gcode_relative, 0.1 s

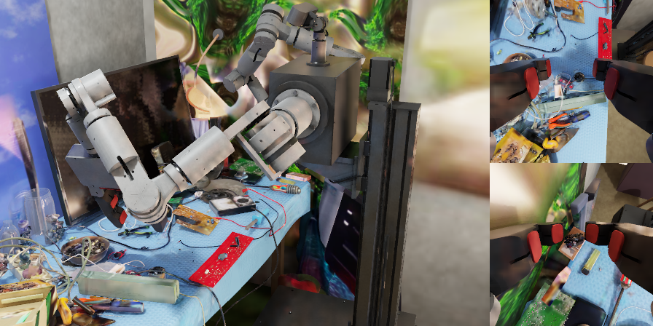R 177 -535 60, -48 -21 -85, -35 93 -3, 21. L 384 366 169, -5 -50 -87, -100 2 5, 106. Camera -420 1593 866, 35 -87 -34, -93 -37 0

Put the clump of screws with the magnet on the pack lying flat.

T1 G91 G1 X0.0 Y0.0 Z0.0 A0.0 B0.0 C0.0 S11.8
